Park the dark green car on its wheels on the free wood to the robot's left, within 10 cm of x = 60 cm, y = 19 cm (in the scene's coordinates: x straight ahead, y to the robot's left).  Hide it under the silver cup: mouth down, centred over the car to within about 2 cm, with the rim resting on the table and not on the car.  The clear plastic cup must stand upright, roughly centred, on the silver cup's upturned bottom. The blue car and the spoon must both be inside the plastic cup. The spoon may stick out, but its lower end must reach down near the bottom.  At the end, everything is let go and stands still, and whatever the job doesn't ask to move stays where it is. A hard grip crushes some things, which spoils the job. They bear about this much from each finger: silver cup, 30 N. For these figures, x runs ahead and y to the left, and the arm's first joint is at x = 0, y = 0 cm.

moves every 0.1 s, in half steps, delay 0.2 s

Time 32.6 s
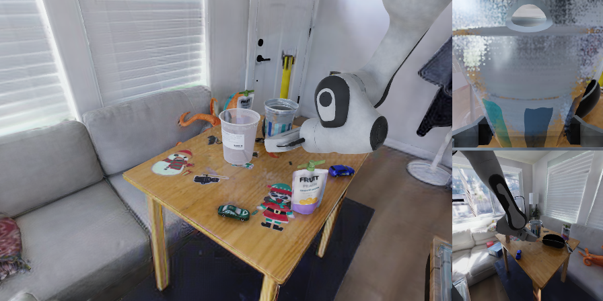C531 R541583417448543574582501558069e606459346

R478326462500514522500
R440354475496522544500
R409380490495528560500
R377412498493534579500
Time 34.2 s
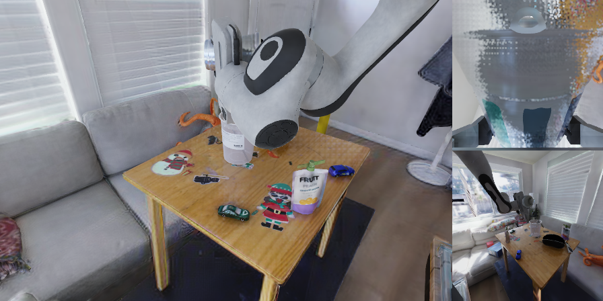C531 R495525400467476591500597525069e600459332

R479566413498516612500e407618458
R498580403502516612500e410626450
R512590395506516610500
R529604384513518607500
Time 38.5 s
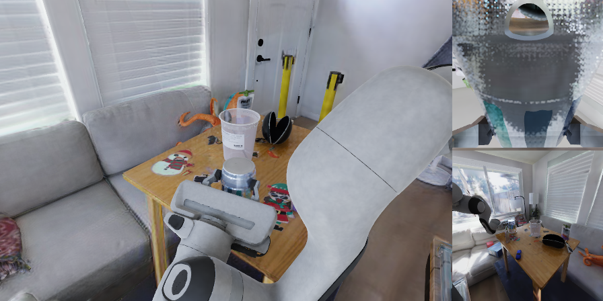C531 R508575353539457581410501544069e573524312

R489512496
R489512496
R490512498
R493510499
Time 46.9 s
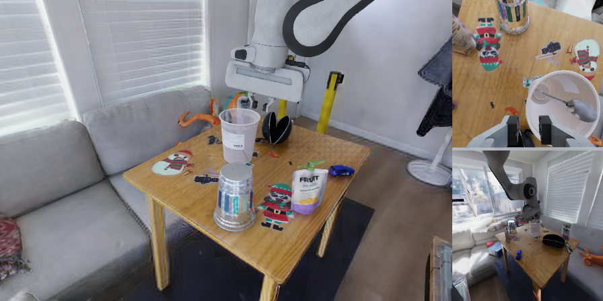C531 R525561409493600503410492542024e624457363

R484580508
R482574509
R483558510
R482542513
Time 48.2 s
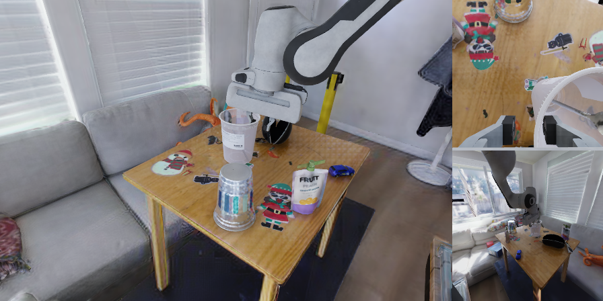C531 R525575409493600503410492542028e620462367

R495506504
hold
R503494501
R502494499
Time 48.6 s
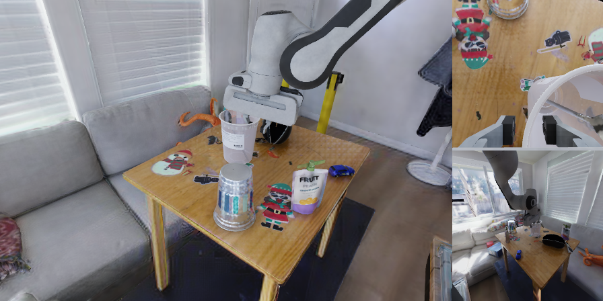C531 R523577410492600503410491542028e619464369

R504494498
R504494498
R505494497
R505494497
R505494497
R505496497
R505496496
R505498496
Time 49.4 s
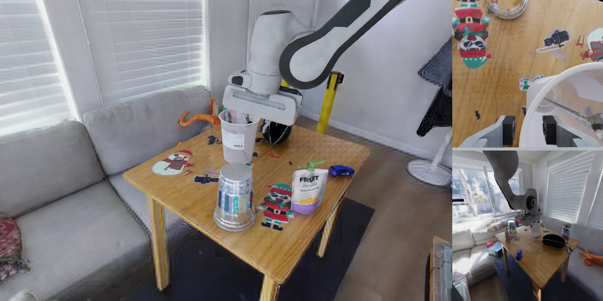C531 R523577410492600504410491542028e619464369

R505500496
R505500496
R505502496
R505500496
R504500498
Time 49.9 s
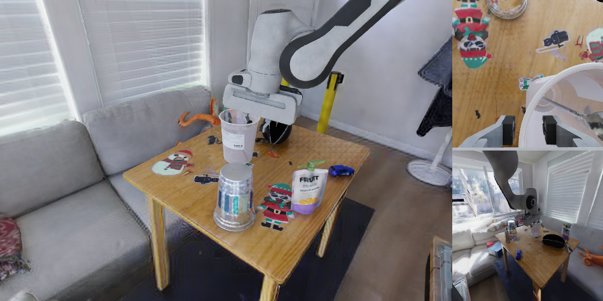C531 R523576410492600504410491542028e619464369

hold
hold
hold
hold
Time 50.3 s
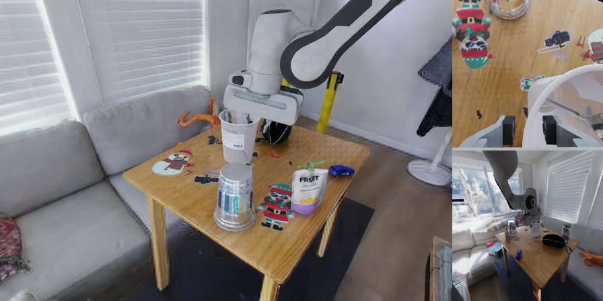C531 R523576410492600504410491542028e619464369

R502500499500500500495
R500500500500500500495
R500500500500500500491
R500500500500500500491
R500500500500500500495
R500500500500500500495
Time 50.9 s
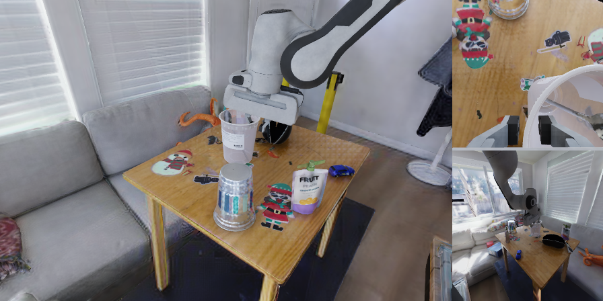C531 R523576410492600504410491542014e619464369

R500500500500500500495
R500500500500500500495
hold
hold
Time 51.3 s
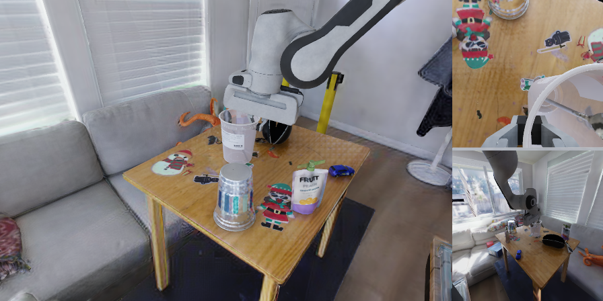C531 R523576410492600504410491542003e619463368

hold
R500500500500500500506
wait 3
R500492500
R500484500
R500456496
R500432491
R499396470
R498370450
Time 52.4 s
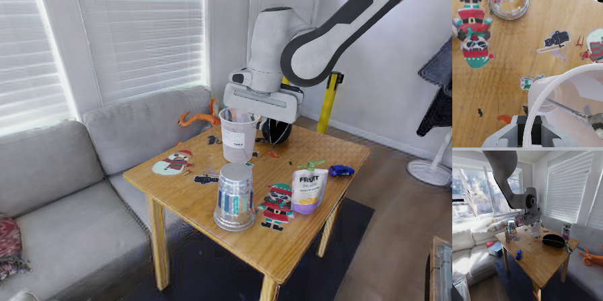C531 R523574410492600505410491542003e620462367

R498360412
R501360385
R501376358
R502392342
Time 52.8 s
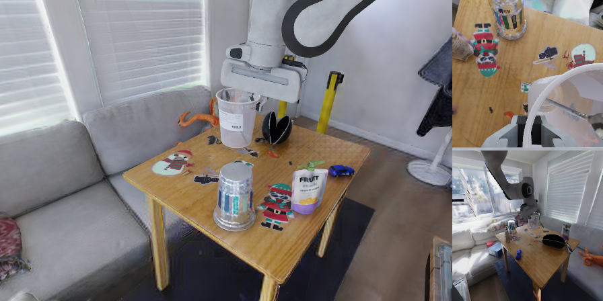C531 R521557403492600505410491543003e624454359

R503412333
R503426328
R500448332
R497464335
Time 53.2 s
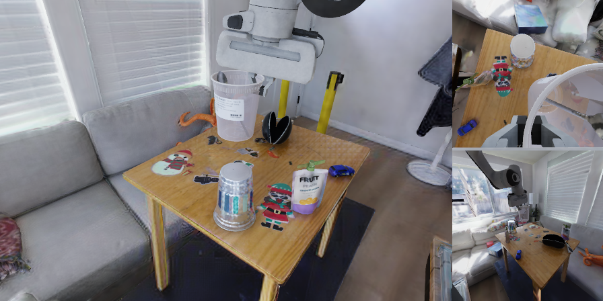C531 R520540379492600505409491541003e629445343

R496494365
R494516390
R495534434495502503500
R490546465494502505500
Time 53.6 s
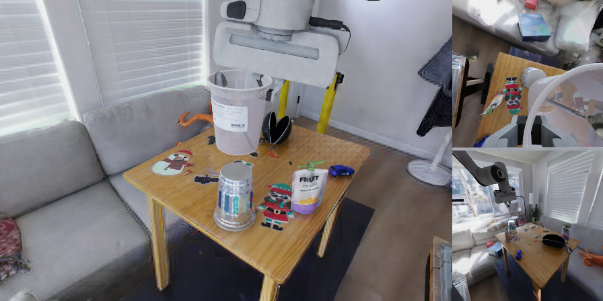C531 R519536355494600506409491541003e632441330

R488542488494502505500
R483536497494502507500
R479528499494500507500
R476520500494500507500
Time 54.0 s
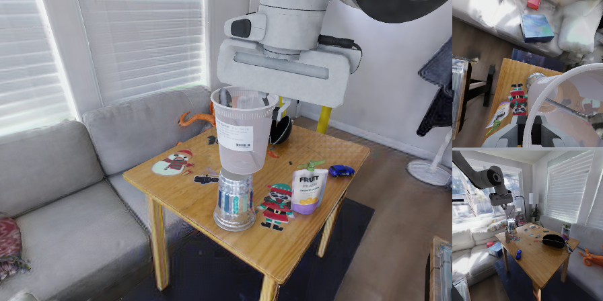C531 R521541348495600506410493542003e632441328

R476512500496498506500
R476508500496498506500
R476506500496500506500
R478504500496500506500
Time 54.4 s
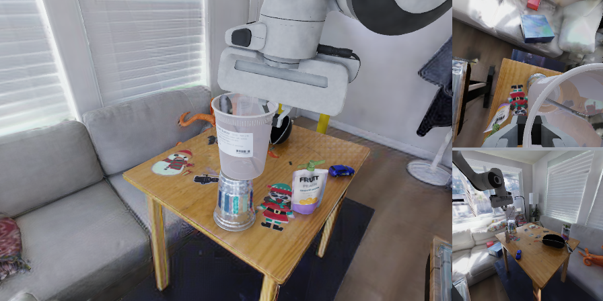C531 R521543348494600505410493542003e631441330

R478504500496500506500
R480504500
R485504501
R487500500
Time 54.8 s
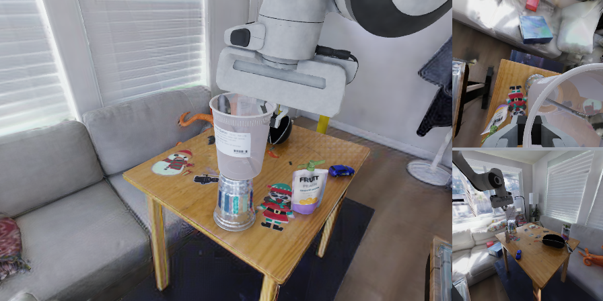C531 R520544348492600505410491543003e630442331

R490496498
R493494499
R497494499
R502496499
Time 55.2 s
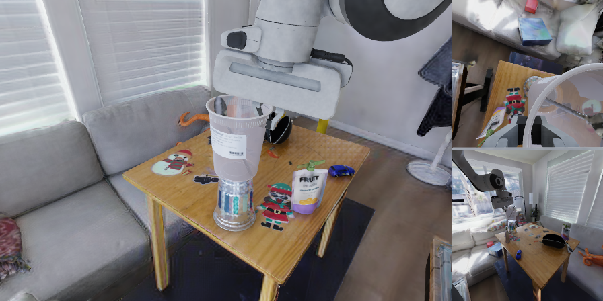C531 R519545348491600503410491543003e629442333

R504498500
R504498500
R505498502
R505498502
R505498502
R504498500
hold
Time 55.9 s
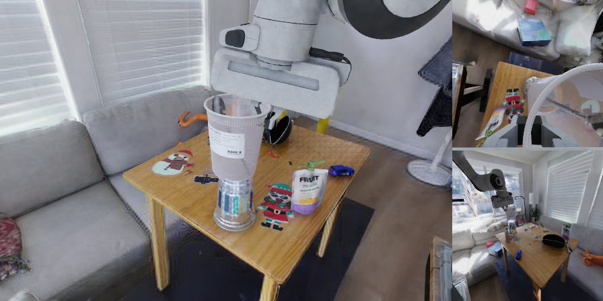C531 R518544348491600503410491543003e629442333

hold
hold
R503498501502500499540
R501498502502500499540
R503498501502500499540
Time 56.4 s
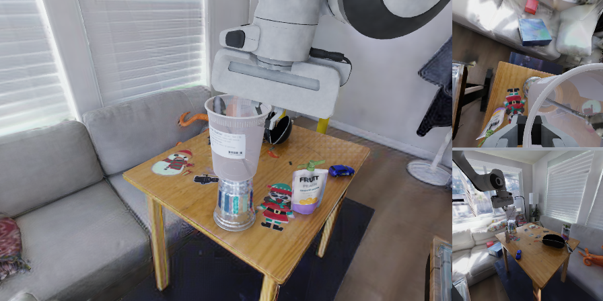C531 R518544348492600503410491543009e629442333

R502498499502500499519
R502500499500500500506
hold
hold
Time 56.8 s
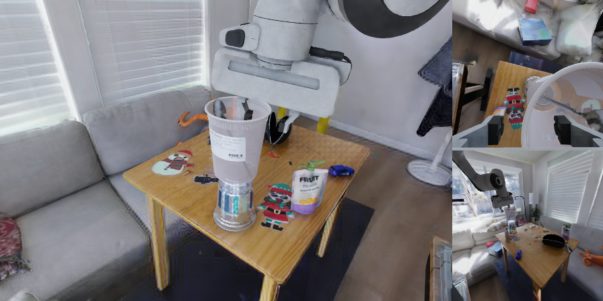C531 R518544348492600504410491543053e629442332

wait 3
R502494499
R502486499
R506468499
R509452500
R529448510493506508500
R548450522486510513500
R585476548480520523500
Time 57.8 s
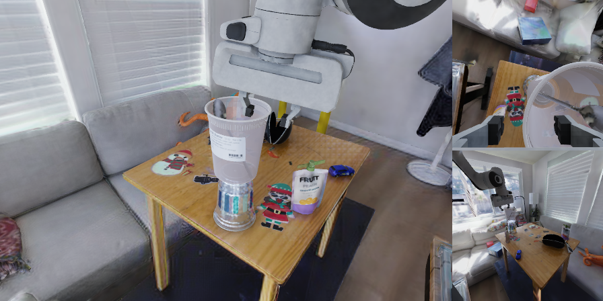C531 R519541348492600504410491544053e631441329

R617506570477530531500
R644534589476538538500
R660552599475542541500
R663562596473544541500
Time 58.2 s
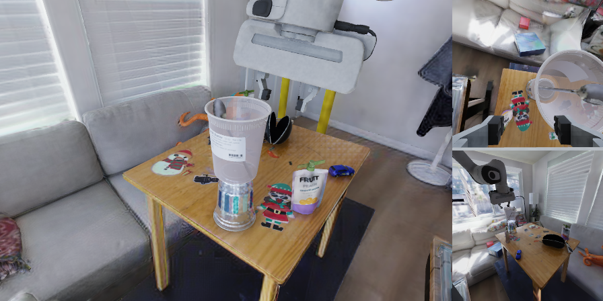C531 R528536353481598490417489554053e638439319

R658566591471544542500
R651572586471544542500
R647576585471544541500
R641582584470544539500
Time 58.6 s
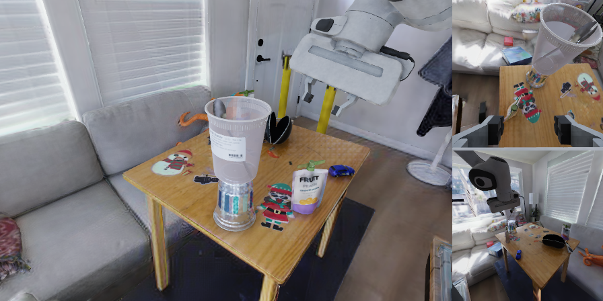C531 R551544368457588481434484574053e647438312

R638586581468542540500
R630598582468540540500
R627610586467540538500
R615630583468538535500
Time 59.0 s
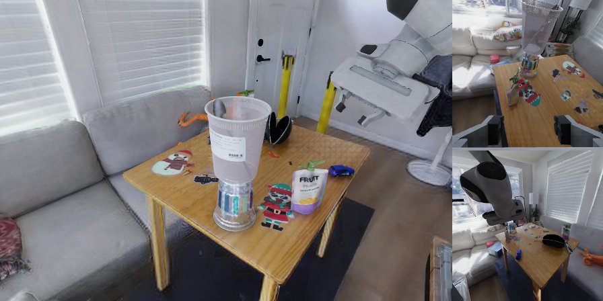C531 R572554380436574479455486588053e649438318

R606646578471536532500
R581650568475530527500
R560648562482524522500
R535624550487516515500
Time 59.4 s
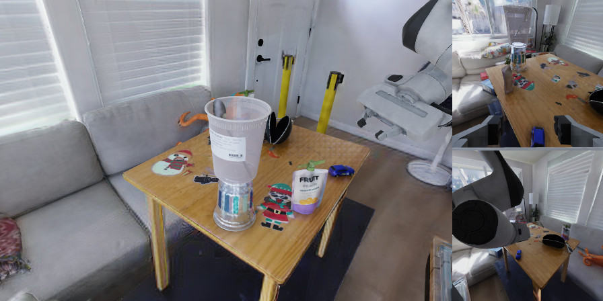C531 R591569390421558482474495596053e647440336

R516600539494512510500e471566631
R504566527496508506500e477546582
R499538521502506504500
R496520515504504503500
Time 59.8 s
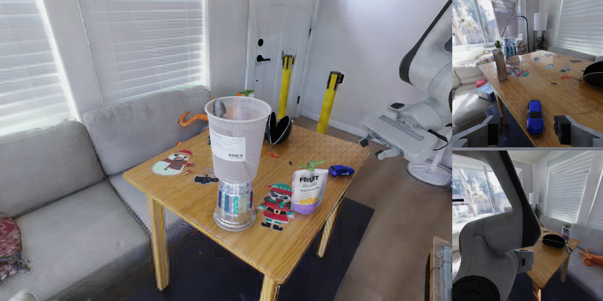C531 R597584395416551483481501598053e644447358

R496512511505504502500
R498512510504506500500
R502514508503506501500
R503514505
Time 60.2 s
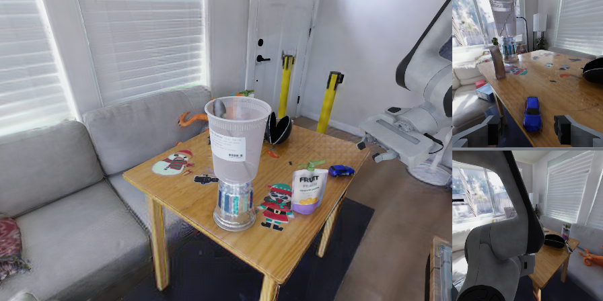C531 R597586396415550483481502598053e643450362

R504514503
R503512501
R500510500
R498506501
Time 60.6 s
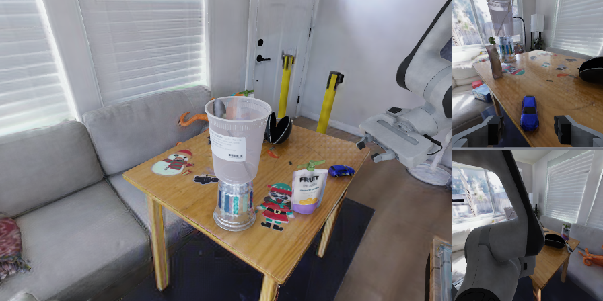C531 R597587397415550486483500599053e642450362

hold
hold
hold
hold
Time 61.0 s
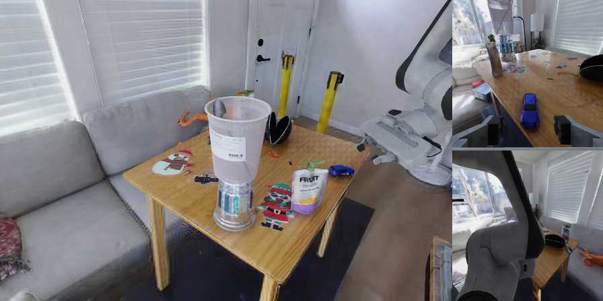C531 R597588397415550485484501599053e642451363

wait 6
R495502498
R490508498
R479522497
R469536495
R462550494
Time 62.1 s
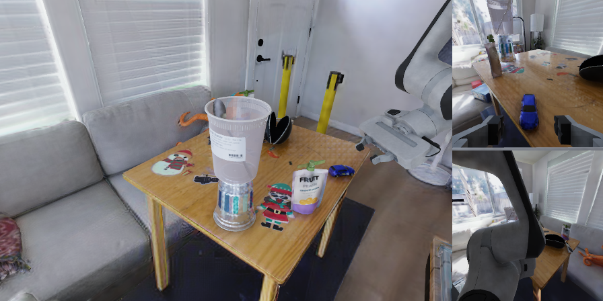C531 R597588397414550486484500599053e641451364

R460560495
R466560498
R473554499
R484542503
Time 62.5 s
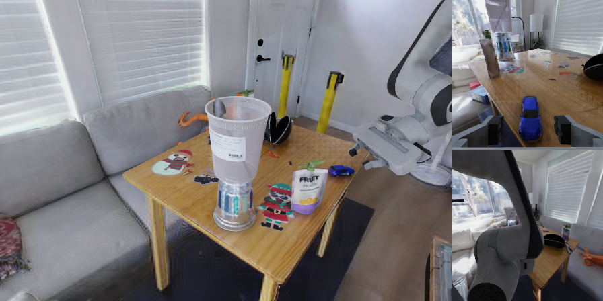C531 R591593396414549486484501599053e639454367

R491530504
R494518505
R495510504
R497506504
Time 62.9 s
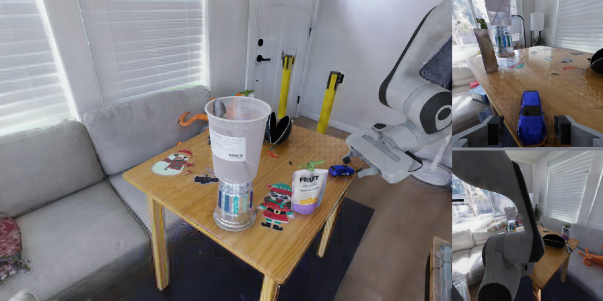C531 R589598395414549485484501599053e636458371

R497506504
R499506503
R498506501
R498504501
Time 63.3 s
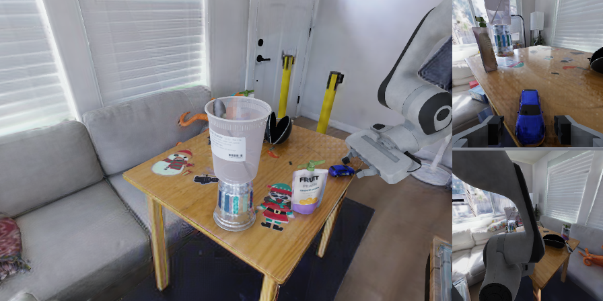C531 R589599396414549485484501599053e636459372

hold
hold
hold
hold
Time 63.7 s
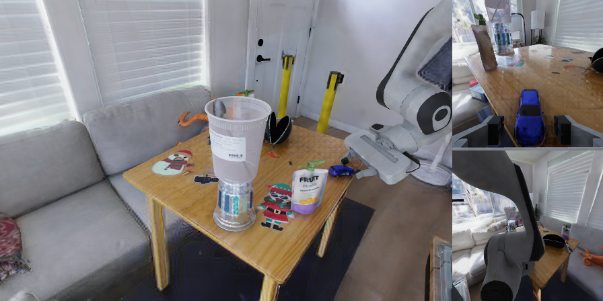C531 R588599396415550485483501599053e635459372

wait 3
R503498501500500500495
R503498501500500500495
R503498501500500500491
R502498499500500500491
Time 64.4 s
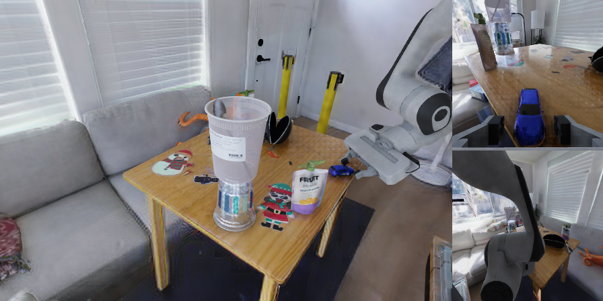C531 R588599396415550485483501599047e635459372

R500498500500498500491
R499498498500498500491
R499498498500498500491
R499500498500498500495
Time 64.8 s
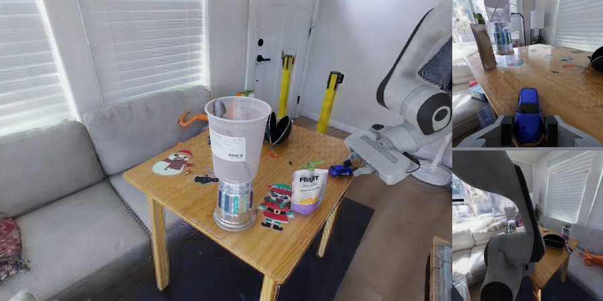C531 R588599396415550486484501599031e636459372

R499500498500498500491
R502500499500500500495
R502500499500500500495
R502500499500500500495
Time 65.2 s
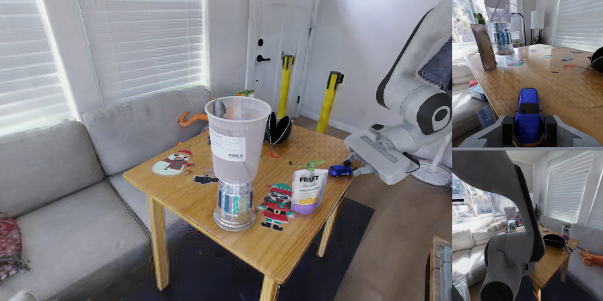C531 R588599396415550485483500599029e636459372

R502500499500500500506
hold
hold
R502492499
R502484499
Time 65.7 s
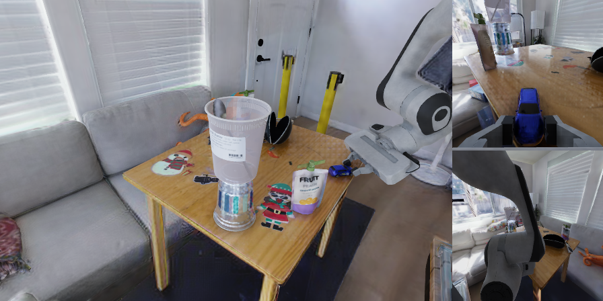C531 R588599396415550486483500599029e636459371

R499456498502498499500
R496430497502496499500
R486386489506488499500
R478350477509482496500
R459324460518468491500
R444310442525458488500
R423314426535444486500
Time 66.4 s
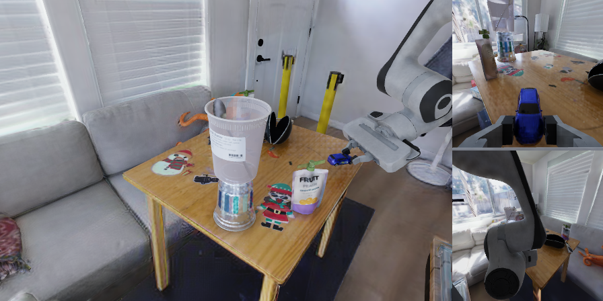C531 R586588398415550482477496597029e638452363

R411326416541436483500
R402344409547428482500
R397360409549422481500
R389374415551418482500
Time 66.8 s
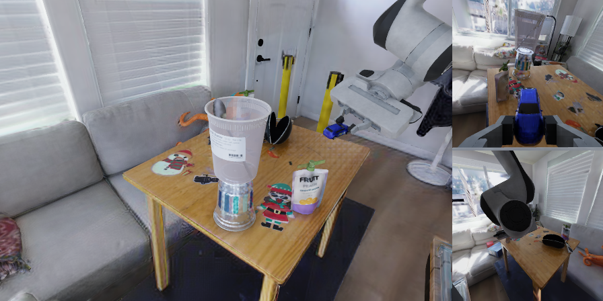C531 R573562391425559468449481584029e643441340

R382382423553416481500
R375392428554416483500
R371398428554414483500
R371406428554412483500
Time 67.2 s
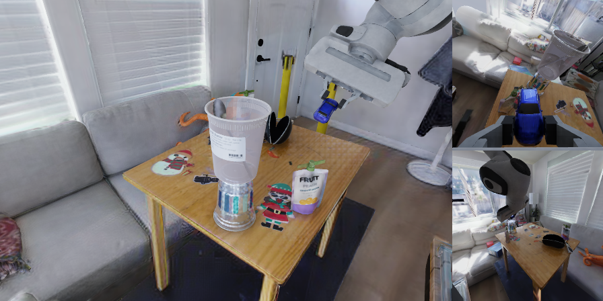C531 R556543378448575459417468546029e645438324

R371410428553412481500
R367418430551412480500
R363424434550412479500
R363440439548414480500
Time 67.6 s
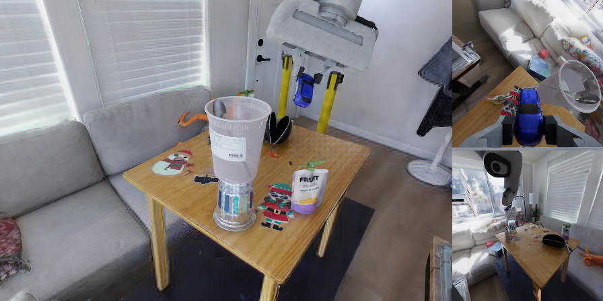C531 R538528367474591468405469491029e643438321

R362452442546416480500
R379476451538430482500
R396496458530442484500
R429516476518462487500
